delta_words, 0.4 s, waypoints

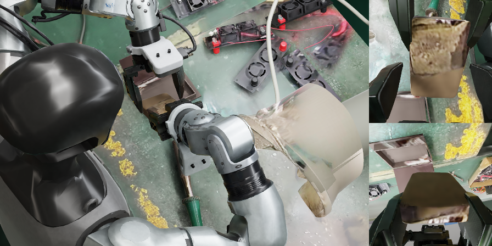R -31 854 389, -35 77 54, -91 -13 -40, 49. L -44 857 414, 19 71 -67, -88 -17 -43, 71. Camera 998, 0 92 40, 100 0 0

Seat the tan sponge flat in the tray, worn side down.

R left 1 up 1 near 1 tipnear 13 cw 22 tipleft 19 close 3 L left 14 up 28 away 25 ccw 5 tipright 5 open 1
